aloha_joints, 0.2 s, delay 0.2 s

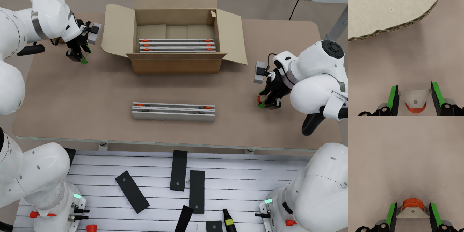R joints 61 -42 -65 -162 -32 141 -54, 362 -324 33, 5 31 -95, 99 -14 0, 50. L joints 30 0 -32 -130 -14 130 107, 514 360 66, -2 -17 -99, -99 13 0, 50. Camera -196 -9 1026, 43 1 -90, 4 -100 0
[0.531, 0.000, -0.563, -2.274, -0.244, 2.277, 1.859, 0.56, 1.073, -0.733, -1.130, -2.831, -0.567, 2.463, -0.939, 0.56]

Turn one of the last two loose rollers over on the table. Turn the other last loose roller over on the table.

[0.489, -0.227, -0.635, -2.500, -0.060, 2.362, 1.761, 0.12, 1.190, -0.891, -1.373, -2.720, -0.512, 2.329, -1.319, 0.10]
